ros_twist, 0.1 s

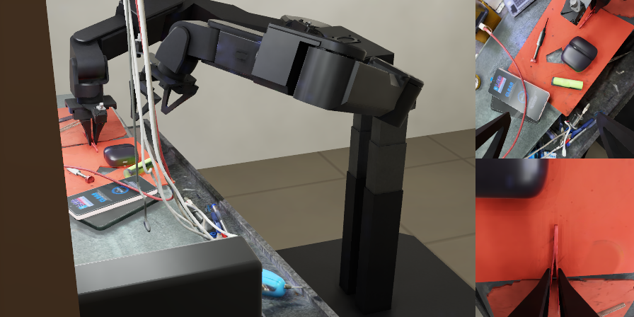R 677 -80 23, 4 1 -100, 100 7 4, 9. L 583 131 155, 42 -20 -88, -72 -66 -20, 99. Base. Camera 853 1437 649, -29 -86 -41, -95 32 0

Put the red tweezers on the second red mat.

right_twist: {linear: {x: 0.015, y: -0.036, z: 0.171}, angular: {x: -0.01, y: -0.02, z: -0.05}}
right_gripper: {position: 0.000}
left_twist: {linear: {x: 0.000, y: 0.000, z: 0.000}, angular: {x: 0.00, y: 0.00, z: 0.00}}
left_gripper: {position: 0.100}
cmd_vel: {linear: {x: 0.000, y: 0.000}, angular: {z: 0.00}}
